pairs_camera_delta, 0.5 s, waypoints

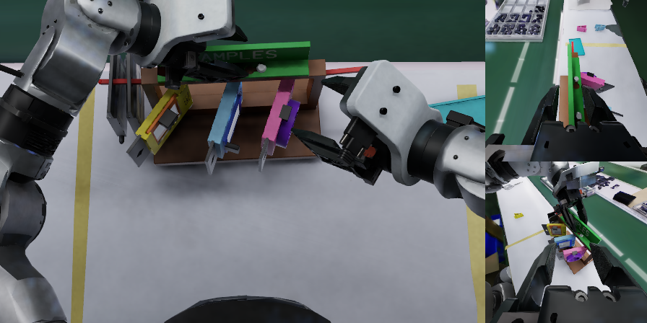R 66 -46 648, -74 -34 58, 53 -83 19, 49. L -2 -107 728, 77 12 63, 4 97 -23, 34. Camera 847, -1 -22 -98

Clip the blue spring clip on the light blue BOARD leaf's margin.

R: position x=+42 y=-20 z=+34 rotation rx=-8.2 ry=+6.2 rz=+5.3 grip=-1 | L: position x=-8 y=-1 z=-7 rotation rx=+0.5 ry=+0.1 rz=+0.0 grip=+1
